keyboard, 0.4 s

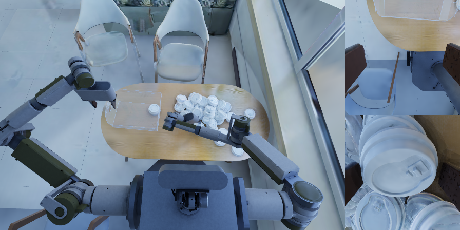R 130 1219 512, 49 86 16, -85 51 -11, 84. L -331 808 440, -1 100 2, 100 1 -3, 84. Camera 1268, -1 90 43, 100 1 0

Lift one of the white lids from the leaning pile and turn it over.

R> d2 f4 w1
